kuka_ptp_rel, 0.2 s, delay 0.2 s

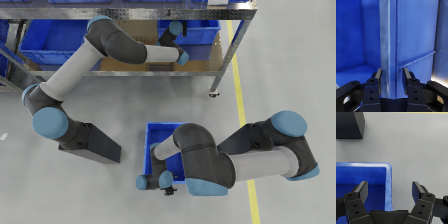R joints -82 -19 87 -119 -84 187, -222 -43 -494, -1 -65 -76, -100 1 0, 62. L joints -229 -20 58 -160 -56 48, 794 -29 -234, 71 3 -71, -71 -3 -71, 27. Camera -225 9 685, 38 0 -92, 0 -100 0

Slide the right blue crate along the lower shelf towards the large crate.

R: GRIP(61.3)
L: PTP_REL {A1 2.54, A2 -2.86, A3 7.24, A4 -5.64, A5 -1.51, A6 3.02}
L: GRIP(0.0)
